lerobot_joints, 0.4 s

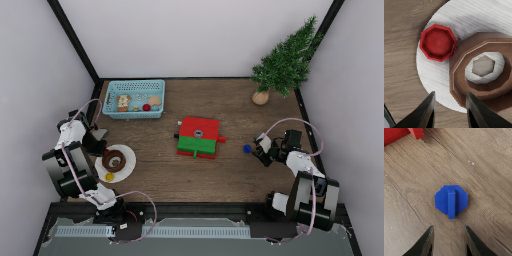R joints -17 71 27 -23 -37 -55, 254 -277 53, 47 48 -74, 71 -71 -1, 28. L joints 25 91 61 -60 0 36, 237 419 77, 0 0 -100, -17 -99 0, 28. Camera -168 -8 952, 52 2 -85, 0 -100 -2
{"right_j1.pos": -17.1, "right_j2.pos": 70.7, "right_j3.pos": 27.5, "right_j4.pos": -23.5, "right_j5.pos": -36.8, "right_j6.pos": -54.6, "right_grip.pos": 30, "left_j1.pos": 25.4, "left_j2.pos": 91.3, "left_j3.pos": 61.1, "left_j4.pos": -60.1, "left_j5.pos": 0.4, "left_j6.pos": 35.7, "left_grip.pos": 30}

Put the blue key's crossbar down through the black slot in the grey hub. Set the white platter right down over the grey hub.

{"right_j1.pos": -13.4, "right_j2.pos": 76.5, "right_j3.pos": 26.4, "right_j4.pos": -13.9, "right_j5.pos": -35.9, "right_j6.pos": -51.6, "right_grip.pos": 30, "left_j1.pos": 25.5, "left_j2.pos": 92.9, "left_j3.pos": 57.7, "left_j4.pos": -55.3, "left_j5.pos": 0.7, "left_j6.pos": 35.9, "left_grip.pos": 29}
